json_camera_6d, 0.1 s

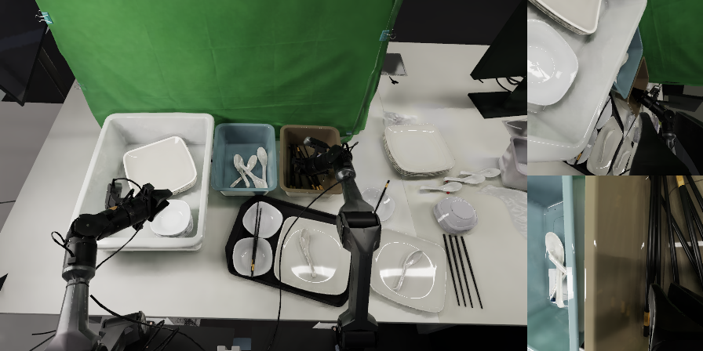R 131 -19 1185, -46 18 87, 87 28 40, 14. L -266 59 859, 51 -28 81, 39 -77 -51, 29. Camera 1039, 3 -55 -84
{"right": {"position": [0.131, -0.019, 1.185], "rotation": [0.175, -0.941, 0.288, 0.871, 0.285, 0.401], "gripper": 0.014}, "left": {"position": [-0.266, 0.059, 0.859], "rotation": [-0.769, -0.575, 0.279, 0.389, -0.767, -0.510], "gripper": 0.029}}

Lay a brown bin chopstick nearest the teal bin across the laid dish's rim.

{"right": {"position": [0.130, -0.010, 1.199], "rotation": [0.182, -0.938, 0.295, 0.870, 0.293, 0.396], "gripper": 0.014}, "left": {"position": [-0.265, 0.059, 0.859], "rotation": [-0.768, -0.576, 0.280, 0.389, -0.767, -0.510], "gripper": 0.030}}
